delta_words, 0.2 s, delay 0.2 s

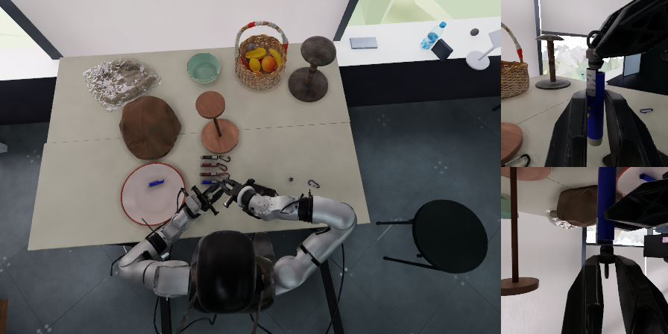R -75 801 197, -69 51 51, -58 2 -81, 12. L -86 839 197, 75 -25 61, 63 -1 -78, 12. Camera 989, 1 95 30, 100 -1 0

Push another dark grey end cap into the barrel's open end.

R down 6 tipaway 0 close 12 L right 0 tipaway 0 close 12
